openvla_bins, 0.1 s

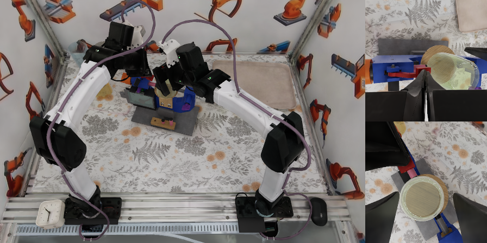R -55 -151 889, -62 -29 73, 71 -60 36, 81. L -119 -174 888, 39 -17 91, 92 2 -39, 0. Camera 954, 2 -49 -87

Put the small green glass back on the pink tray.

125 130 127 128 129 129 214 128 128 128 128 128 128 0
